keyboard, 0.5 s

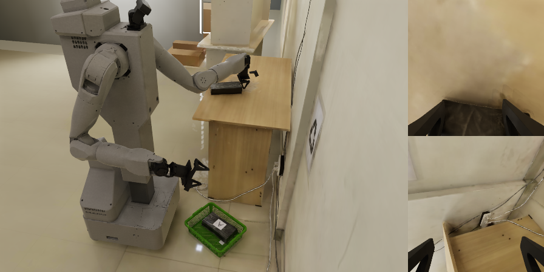R -5 969 1082, 90 41 15, -40 91 -7, 88. L 281 949 2038, 4 98 20, 14 19 -97, 58. Base. Head 25 40. Camera 1707, 0 56 83, 100 0 0

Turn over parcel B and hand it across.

R> z2 L> a58 s24 i5 e4 j3
